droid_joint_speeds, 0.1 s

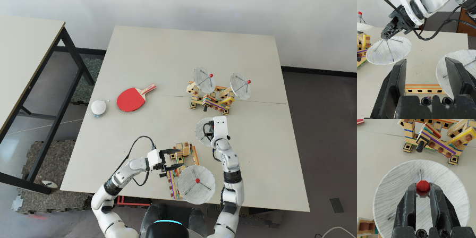R joints -74 -36 15 29 53 65 -12, 474 -153 225, 84 13 -52, 16 -99 1, 16. L joints -55 53 -27 -13 -69 33 -28, 310 -10 271, 31 -95 -11, -95 -31 -3, 49. Camera 65 -12 1050, 47 2 -88, 6 -100 1

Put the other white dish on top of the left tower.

[-0.23, 0.14, -0.22, -0.09, 0.19, 0.40, -0.42, 1.00, 0.56, -0.05, 0.09, -0.20, 0.22, -0.50, 0.26, 0.40]
